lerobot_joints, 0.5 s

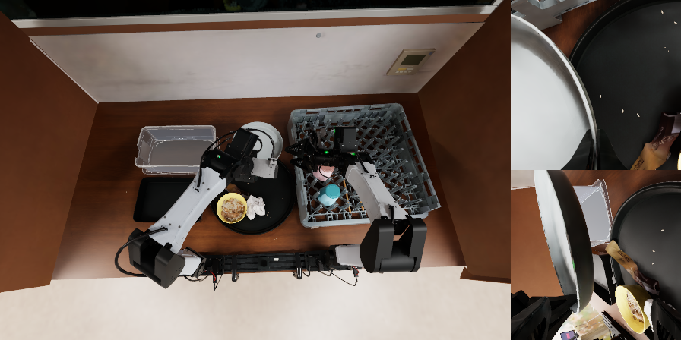R joints 0 90 61 -29 -58 44, 352 -105 194, 29 85 -44, -24 -38 -89, 69. L joints -32 91 81 -53 8 67, 315 21 196, 30 -36 -88, -92 13 -37, 4. Camera 35 25 895, 36 0 -93, -4 -100 -1
{"right_j1.pos": -0.3, "right_j2.pos": 89.5, "right_j3.pos": 61.4, "right_j4.pos": -29.2, "right_j5.pos": -58.1, "right_j6.pos": 43.6, "right_grip.pos": 72, "left_j1.pos": -31.8, "left_j2.pos": 91.2, "left_j3.pos": 81.2, "left_j4.pos": -52.7, "left_j5.pos": 7.6, "left_j6.pos": 66.8, "left_grip.pos": 4}

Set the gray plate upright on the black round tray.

{"right_j1.pos": -7.5, "right_j2.pos": 95.6, "right_j3.pos": 79.0, "right_j4.pos": -60.7, "right_j5.pos": -54.5, "right_j6.pos": 2.1, "right_grip.pos": 74, "left_j1.pos": -38.5, "left_j2.pos": 91.9, "left_j3.pos": 76.3, "left_j4.pos": -45.5, "left_j5.pos": -3.0, "left_j6.pos": 47.3, "left_grip.pos": 0}
